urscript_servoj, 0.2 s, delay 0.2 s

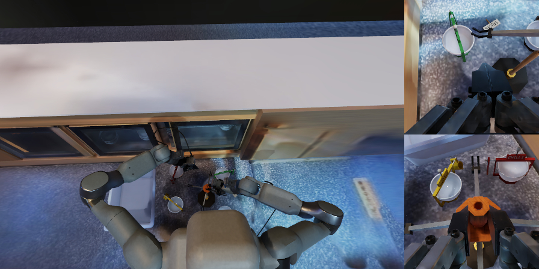R joints -23 29 -42 121 43 -32 -17, 337 -9 323, 19 68 -71, 96 -27 0, 18. L joints -26 -42 85 -91 -52 8 44, 453 45 343, -5 -65 -76, -100 8 0, 0. Camera 37 43 1508, 50 -3 -87, -5 -100 1
servoj([-0.4041, 0.5119, -0.7327, 2.1162, 0.7427, -0.5602, -0.3024]) # right
rq_move(210) # right
servoj([-0.4613, -0.7380, 1.4892, -1.5878, -0.9052, 0.1482, 0.7657]) # left
rq_move(255) # left

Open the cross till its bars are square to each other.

servoj([-0.4050, 0.5190, -0.7450, 2.1032, 0.7345, -0.5455, -0.2988]) # right
rq_move(255) # right
